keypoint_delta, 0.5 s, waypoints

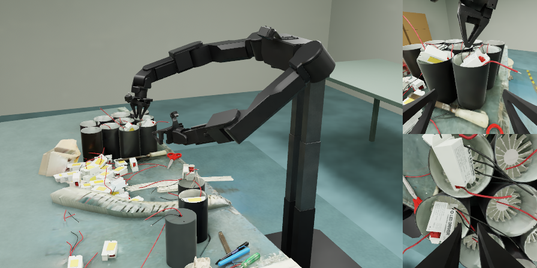R -295 685 2120, -12 98 -18, -86 -1 50, 22. L -179 728 2026, -74 9 66, 67 1 74, 99. Camera 866, 0 34 94, 100 0 0

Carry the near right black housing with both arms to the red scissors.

R496517498511499500500500497 L491495510505506504497506498
